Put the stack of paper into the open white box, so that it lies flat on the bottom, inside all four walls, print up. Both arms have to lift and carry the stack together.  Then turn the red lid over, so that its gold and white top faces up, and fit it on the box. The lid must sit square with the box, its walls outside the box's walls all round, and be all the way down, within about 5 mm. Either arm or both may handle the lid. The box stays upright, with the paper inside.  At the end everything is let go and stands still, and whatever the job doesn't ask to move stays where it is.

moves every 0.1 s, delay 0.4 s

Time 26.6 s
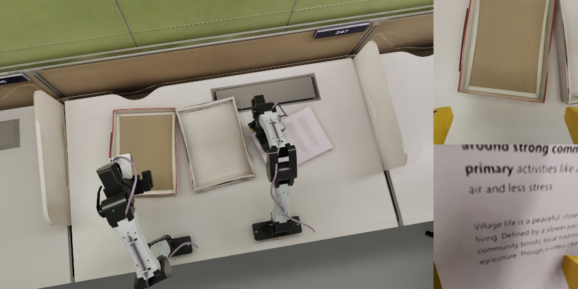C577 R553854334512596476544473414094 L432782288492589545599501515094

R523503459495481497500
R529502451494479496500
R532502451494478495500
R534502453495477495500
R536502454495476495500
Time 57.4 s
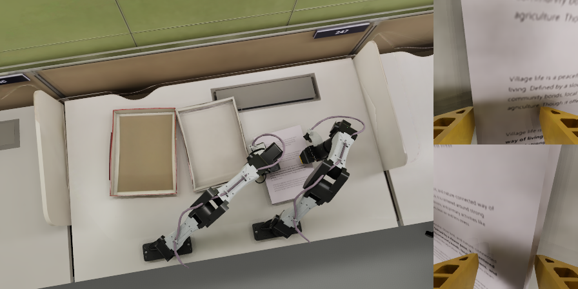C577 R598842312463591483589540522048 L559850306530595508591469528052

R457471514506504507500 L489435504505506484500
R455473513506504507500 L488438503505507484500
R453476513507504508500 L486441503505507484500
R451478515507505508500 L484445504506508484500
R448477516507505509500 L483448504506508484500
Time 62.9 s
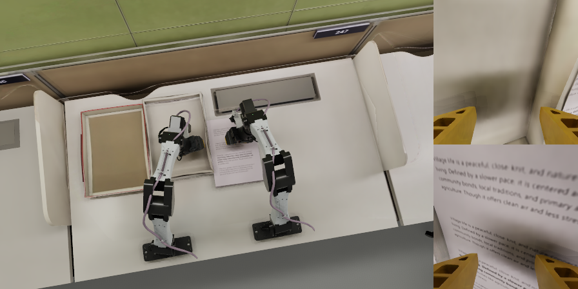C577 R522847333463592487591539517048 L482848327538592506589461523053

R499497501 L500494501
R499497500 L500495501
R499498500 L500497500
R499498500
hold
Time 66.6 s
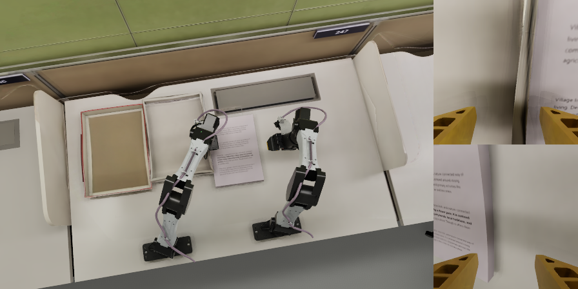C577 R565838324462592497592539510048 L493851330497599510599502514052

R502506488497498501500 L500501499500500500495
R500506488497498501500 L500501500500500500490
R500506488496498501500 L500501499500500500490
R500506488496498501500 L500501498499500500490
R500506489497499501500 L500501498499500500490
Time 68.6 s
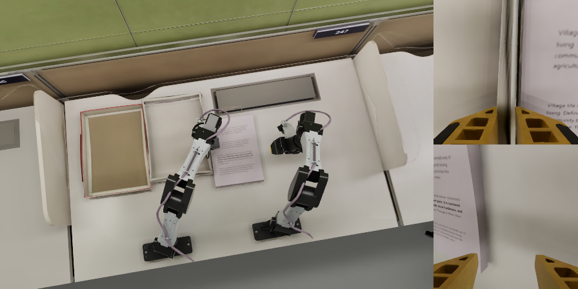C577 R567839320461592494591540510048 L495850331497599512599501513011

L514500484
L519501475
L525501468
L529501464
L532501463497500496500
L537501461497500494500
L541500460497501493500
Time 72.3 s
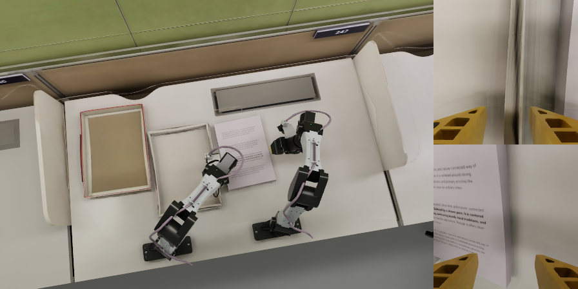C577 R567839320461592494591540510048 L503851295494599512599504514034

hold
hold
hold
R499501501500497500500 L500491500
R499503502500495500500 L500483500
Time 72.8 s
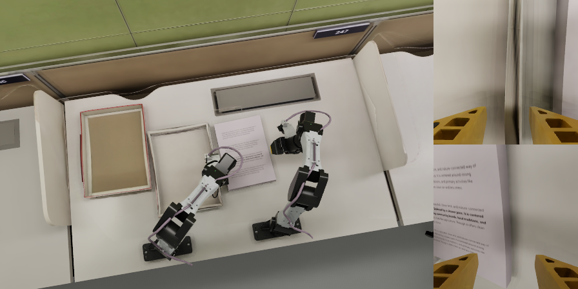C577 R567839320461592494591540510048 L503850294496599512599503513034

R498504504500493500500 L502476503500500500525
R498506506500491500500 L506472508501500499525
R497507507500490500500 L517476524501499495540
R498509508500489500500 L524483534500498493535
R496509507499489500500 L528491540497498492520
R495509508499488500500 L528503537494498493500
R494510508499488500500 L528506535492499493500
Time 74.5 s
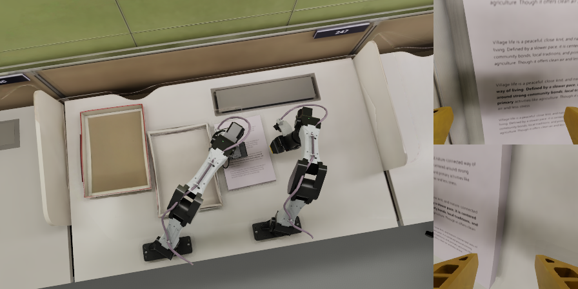C577 R568842323463592487588539528048 L519839319513599505597487519093

R494508505499492501500 L502521501497500501500
R494509506499491500500 L501524500496500501500
R493509506499491500500 L500526498496500502500
R494508505499492501500 L499526496495500502500
R494507504499494501500 L499523496495500503500
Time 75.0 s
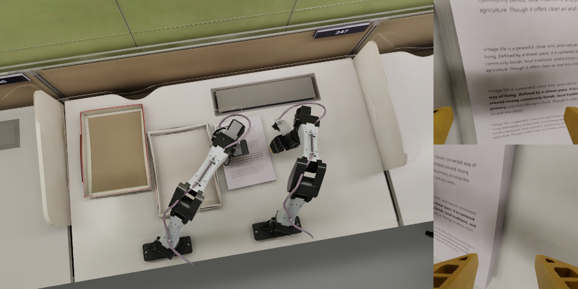C577 R568843323464592486586539532048 L521839320514599505597485519093

R495507504499495501500 L499520497495500502500
R495507504499496500500 L499519497495500502500
R495506504499496500500 L499519497495500502500
R495505502499497500500 L500519497496500502500
R497503502 L500515498496500502500
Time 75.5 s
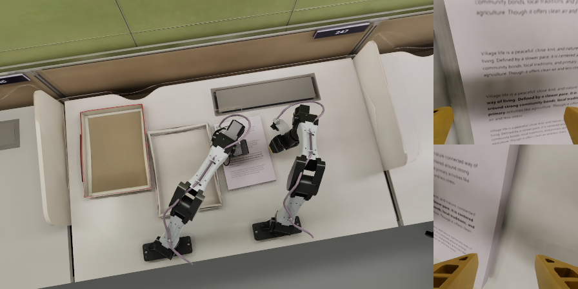C577 R568843324464592484585539536048 L521841320515599506597484519093

L500507499
hold
L501497501
L501496501
L501496502
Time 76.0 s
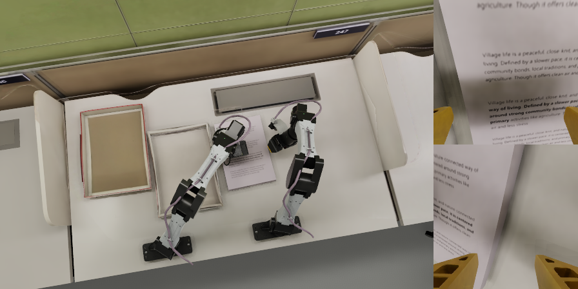C577 R567845325465592482583539539048 L520847319513599501597487520093

L501496502
L502496502
L502497502
hold
hold
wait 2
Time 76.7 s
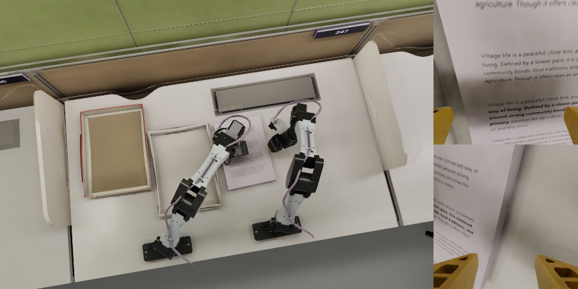C577 R567845325465592482583539539048 L521846320513599502597487519093

L500509501
L499517501
L498523500
L496527497
L497524494497500500500
L500518494498500498500
L505512496499500495500
L508509496499500494500
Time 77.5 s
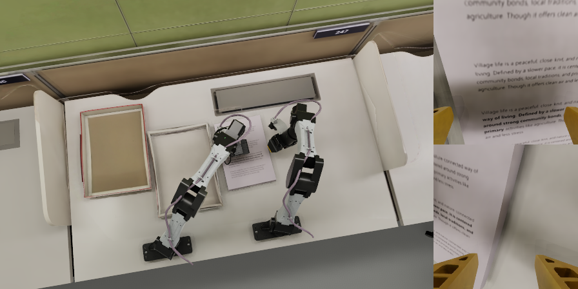C577 R567845325465592482583539539048 L522848321515599504597485519093

L509508496499500494500
L510509495498500494500
L512509494498501494500
L514509494498501494500
L512509494498501494500
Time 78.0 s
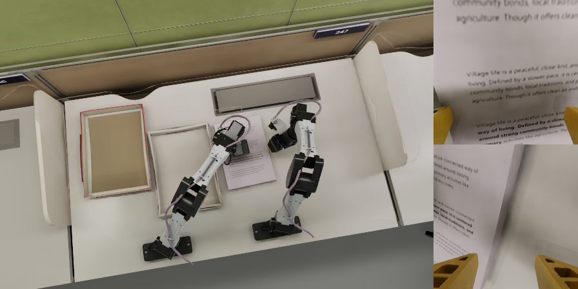C577 R567845325465592482583539539048 L523850322518598505596481519093

L511510493497500495500
L508511492496500497500
L506512492497500499500
L505512492497500499500
L505512492497500499500
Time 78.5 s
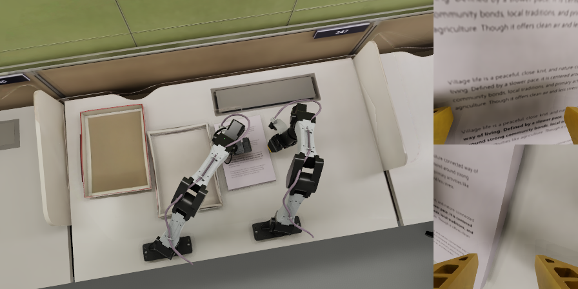C577 R567845325465592482583539539048 L526849324525597507595474519093

L505512492497500499500
L505512491497500499500
L505512491497500499500
L504512491497500499500
L504512491497501499500
L504512491497501499500
L504512491497501499500
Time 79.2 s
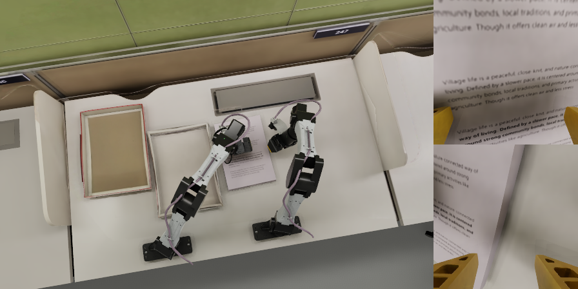C577 R567845325465592482583539539048 L527849324525596507594474520094

L504512490497501500500
L504512490497501500500
L504512491497502499500
R496500499 L501502490497502500500
R491500498 L498492490496501502500
R486501497 L488490488496501505500
R484501496 L479487489496501508500
R483501494499501501505 L479491497500501508500
R483499493500501501505 L478494501503501508500
R488502495 L484499505505502506500
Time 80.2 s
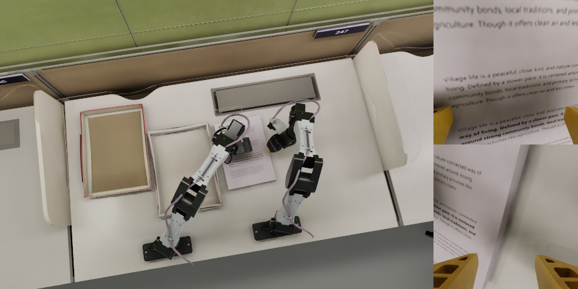C577 R564845325465592481583539540048 L525849321523597503595477521093

R492504495 L485506504504501505500
R496504497501502502500 L486509504504501504500
R497505497501502502500 L485513503503501503500
R497505497 L480513504503497500482
R497506495 L475514505503493497482
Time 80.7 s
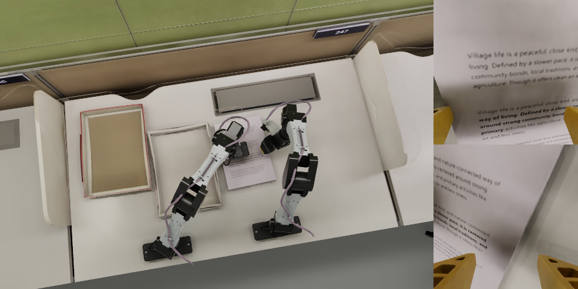C577 R560848324467592479583539540052 L523850318519598499596481521093

R497504495 L477513506502493497491
R497503495 L479514505502492497485
R497503496 L476515504502490498485
R497504496 L476514504501489498492
R497504496 L478514502500490499500
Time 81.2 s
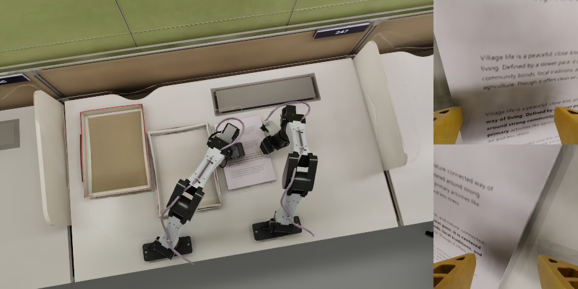C577 R560850324467592481583538540052 L520849319527596505593472524072

R496505495 L476515502500488499489
R496505494 L474516501501487499489
R495505494 L474516500501486499495
R495504495 L476516498499489502500
R496504495 L476516497497492505500
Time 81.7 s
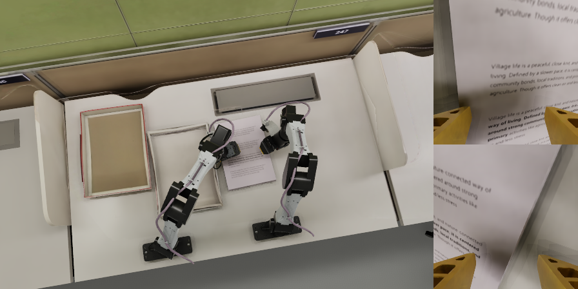C577 R560850324467593482583538540052 L518849321536592512587462531056

R496504495 L476517496496494507500
R496504495 L477517496496494508500
R497502496 L477517496496494508500
R498501498 L477517496496494508500
L477516496497495508500
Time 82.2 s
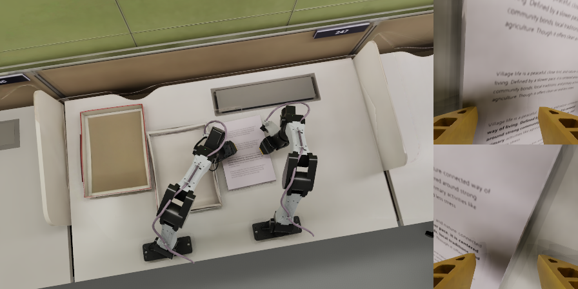C577 R559851324466592481583539540052 L518849322543589518581454535050

L477516496497495508500
L477516496497495508500
L477517496496495508500
L477516496496495508500
L478516496497495508500
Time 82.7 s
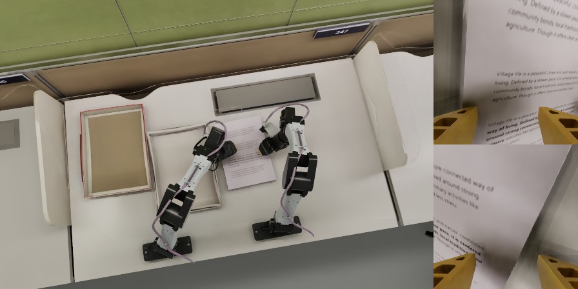C577 R558852323465592481583540539052 L518849322543589518581454536050

L478516497497495508500
L478516496497495508500
R500500500 L500500500500500500500
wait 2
L498501500
L498501500
L499492501500501504500
L501483501500502507500
L498474503501506512500
L495465510505509516500
L485468513508512518500
L475475514509514519500
L478484512508512515500
L475490511508513516500
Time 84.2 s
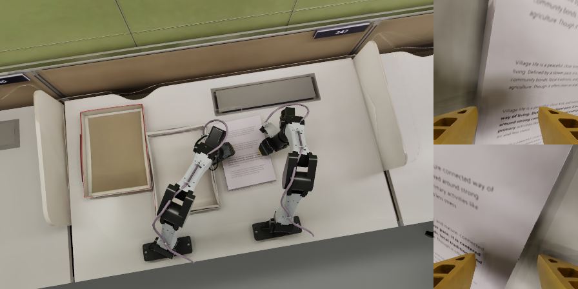C577 R558852323465591481583540539052 L513846319531595509587468539050

L470492511507513518500
L472496510506513519500
L478500511506512518500
L489505512506510512500
L496509511505507507500
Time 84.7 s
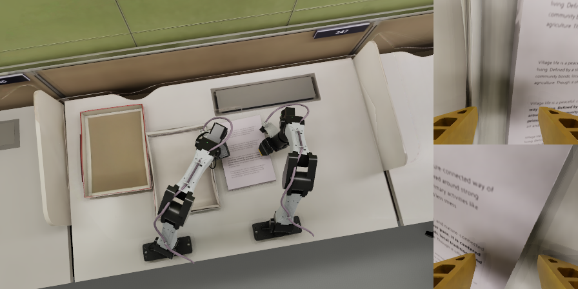C577 R558852323465591481583540539052 L502844318508599508597491523050

L493508508505505503500
L488508503503503502500
L482503498501503502500
L480495501503502501500
L482489503504503500500
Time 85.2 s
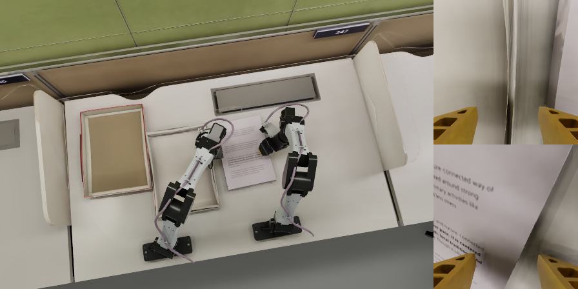C577 R558852323465591481583540539052 L497851320496599510599502516050

L489484505505503499500
L490480505506503499500
L490479506506502499500
L489479506506502499500
L489479507507501499500
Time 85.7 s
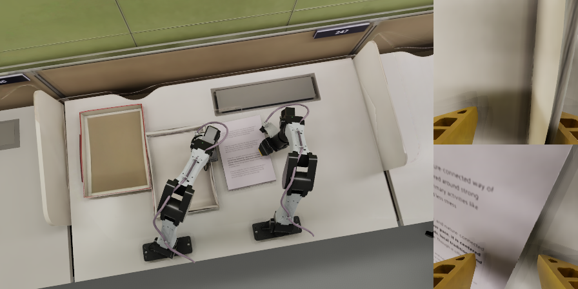C577 R558852323465591481583540539052 L491855318495600506599504515050

L490479507507502499500
L490479507506502499500
L493479507506502499500
L495479507506501499500
L497479507506501499500
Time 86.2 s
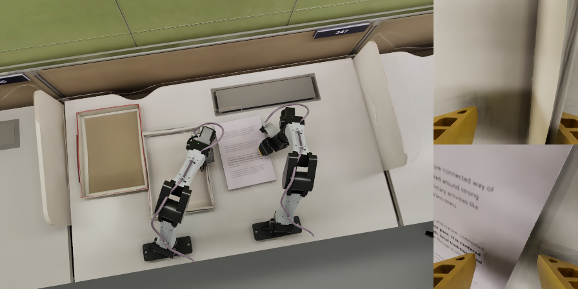C577 R558852323465592481583540539052 L487855317495600507599504515050

L498479507507501500500
L498480507507501500500
L498480507506501499500
L499482508506501500500
L499488506504501500500
L500494504
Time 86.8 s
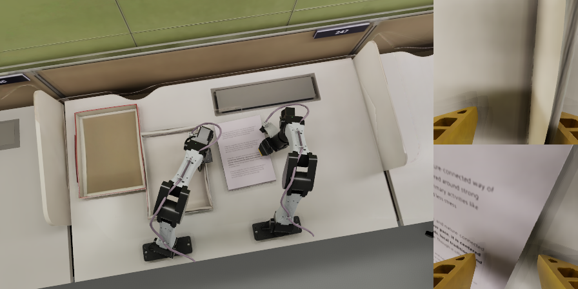C577 R558852323465592481583540539052 L486855317495600507599504515050

L501497503
L501498503
L501498503
L501498503
L501498503
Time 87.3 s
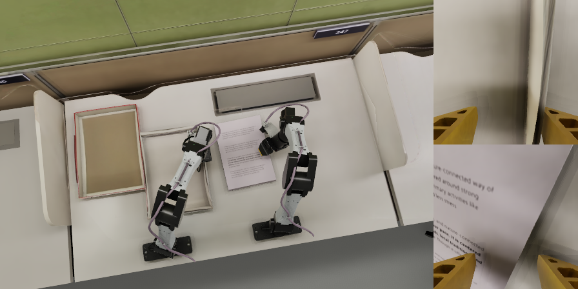C577 R558852323465592481583540539052 L485851318496599511599503514050

L501498503
L501498503
L501498503
L501498502
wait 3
L504492500
L506484500
L510476500500498495500
L513472500500495491500
L524479500500492486500
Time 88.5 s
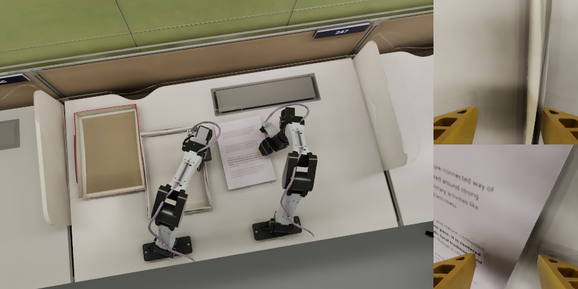C577 R558852323465592481583540539052 L485849319495599512599503514050

L533489499499490482500
L538498496497488480500
L542500497496487478500
L545500495496488478500
L547501493495488477500
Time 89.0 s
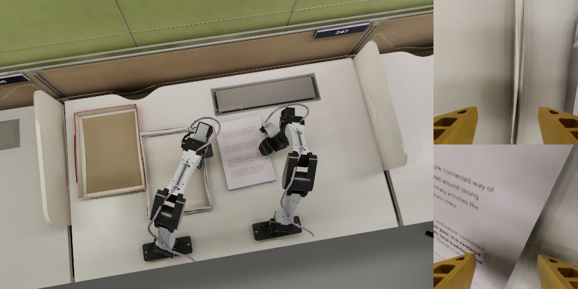C577 R558852323465592481583540539052 L489841322502599515598495519050

L546503491495488478500
L544505488493488478500
L531519482491492484500
L519529480490496490500
L510528480491498495500
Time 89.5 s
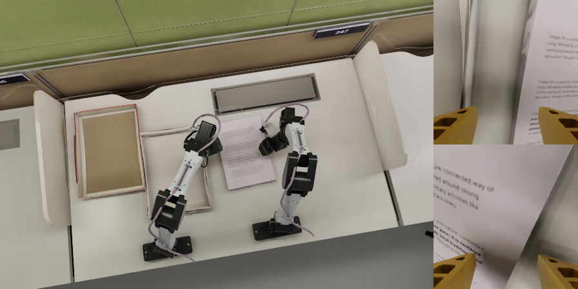C577 R558852323465592481583540539052 L504838326526594522588467534050

L508529482492500497500
L507532483492500498500
L507534482491501499500
L506533481491501500500
L506535481490501500500
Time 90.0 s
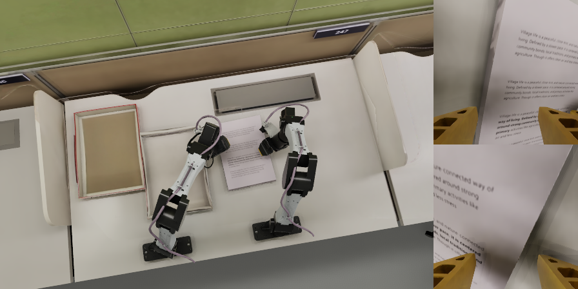C577 R558852323465592481583540539052 L509840326535591524582458539050

L506537480490502500500
L505539480490502500500
L505539479490502500500
L505538479490502500500
L506537480490501500500
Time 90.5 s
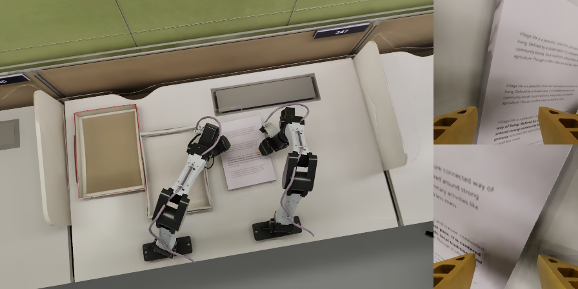C577 R558852323465592481583540539052 L510842327536590526581457539050

L506534480489501500500
L505532479489502501500
L505530480490502500500
L505528480490502500500
L505528480490502500500
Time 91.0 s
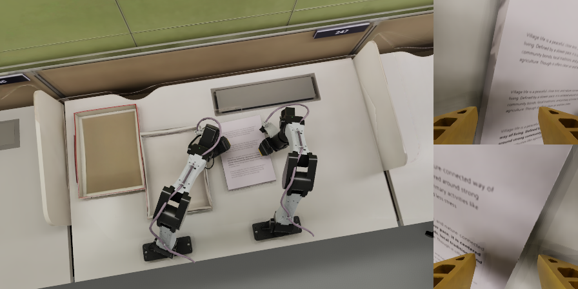C577 R558852323465592481583540539052 L510846327536590525581457539050

L505528480490502500500
L503524482492501500500
L502514488495500500500
L501504496
hold
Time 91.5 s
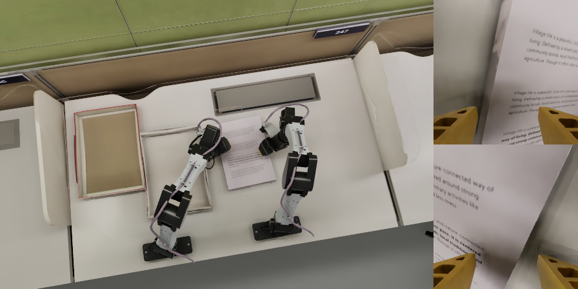C577 R558852323465592481583540539052 L511850325536591521582459540050

hold
hold
R496501500 L504501501
R492502499 L508502502
R490502499 L510502502501500501500
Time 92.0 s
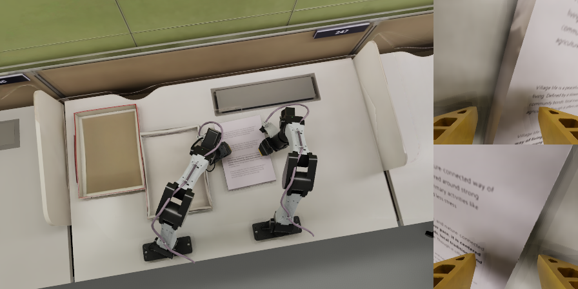C577 R558852323465592481583540539052 L512853322536592517582461542050

R491501499500501499500 L510501504
R493500499500501500500 L508498506
R494500498 L507498506502500500500
R493499498499501503500 L508496507
R491499498499500504500 L509495507502501499500
R489499498499500505500 L510494507502502498500
R487498498499500505500 L512493506502502497500
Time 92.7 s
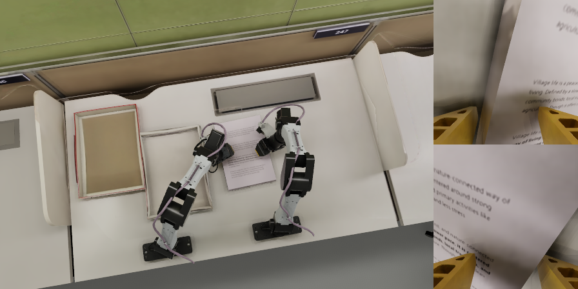C577 R555853323466592481583539539052 L515855320536592516582461542050

R488498498499500505500 L512493506502502497500
R488499498499500505500 L512493506502502497500
R488499498499500506500 L511493506502502497500
R488499498499500506500 L511493506502502497500
R488499498499500506500 L511493506502502497500
R488499499499500506500 L511493506502502497500
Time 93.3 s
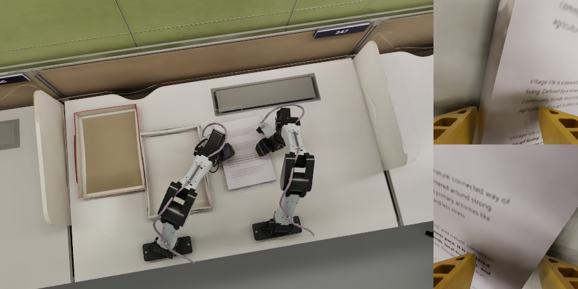C577 R555853323466592481584539539053 L515855320536592516582461542050

R488499499499500505500 L511493506503502497500
R488499499499500505500 L511493506503502497500
R489499499499500505500 L511493506503502497500
R489499499499500505500 L511493506503502497500
R489499499499499505500 L511493506503502497500
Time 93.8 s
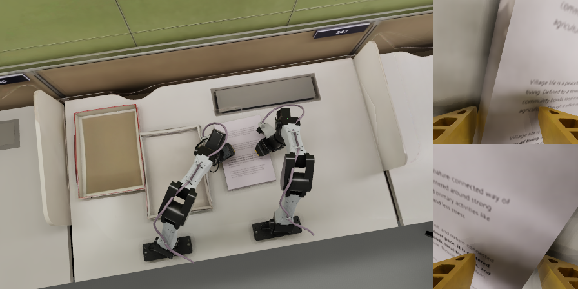C577 R555853323466592481584539539053 L515855320536592515582461542050

R490499499500499505500 L511493506503502497500
R490499499500499505500 L511493506503502497500
R489499499500499505500 L511493506503502497500
R489499499499499505500 L511493506503502497500
R489499499499499505500 L511493506503502497500
R489499499500499505500 L511493506503502497500
R490499499500499505500 L511493506503502497500
R492499499500500503500 L506494506503501498500
R493499500 L502495507503501499500
R495499500501500502500 L499495507503500500500
R496500501501500501500 L496496507
R497500500501500500500 L493496508502499501500
R498500500 L492497508
R498499500 L493497508
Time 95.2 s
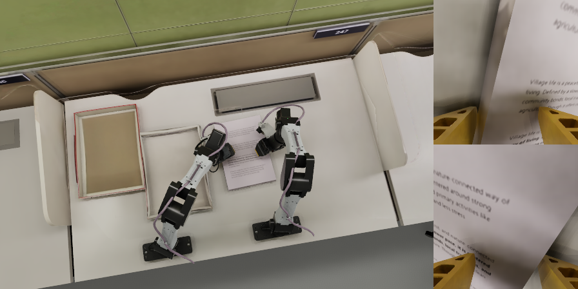C577 R555853323466592482584539538053 L515855320536592515582461542050

R498499500 L494497508
R498500501 L496498508
R498500501 L497498507
R498500501 L497498507
R498500500 L497498507
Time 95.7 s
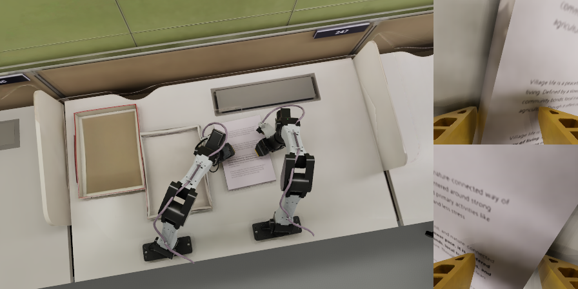C577 R555853323466592483584538538053 L515855320536592515582462542050

R498500500 L497498507
R498499500 L497498507
R498499500 L497498507
R498499500 L497498507
R498500501 L497498507
R498500501 L497498507
R498499500 L497498507
R498499500 L497498507
R498500500 L497498507
R498500501 L497498507
L497498507
R498499500 L493493507
R498499500 L489488507
L492488507503500501500
L495489506
L498492505
R502500500 L500495504
R502500500 L500495504
L500496505
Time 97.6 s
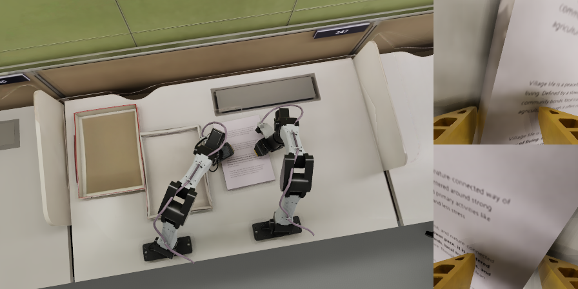C577 R554853323466592483584538539053 L514854321534593515583463542050

L500497505
L500497505
L500497505
L500497505
L500497505
L500497504
L500497505
L500497504
L500497505
L500497505
L500497505
L500497504
